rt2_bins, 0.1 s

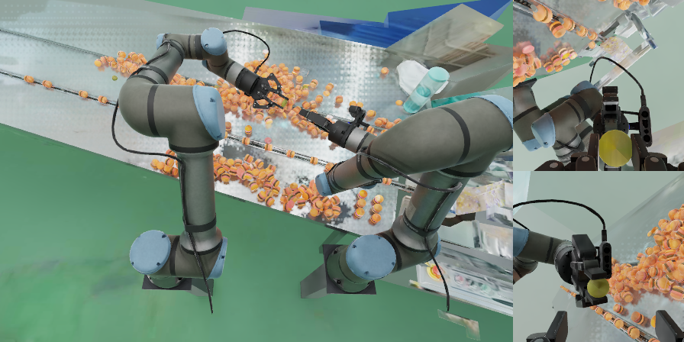R 459 -143 237, 64 76 -16, 35 -46 -82, 78. L 512 -70 235, -48 -86 -17, 66 -48 58, 30. Camera -163 15 999, 47 0 -88, 2 -100 1

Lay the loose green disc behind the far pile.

0 124 121 126 121 137 126 0 131 132 128 128 127 128 254
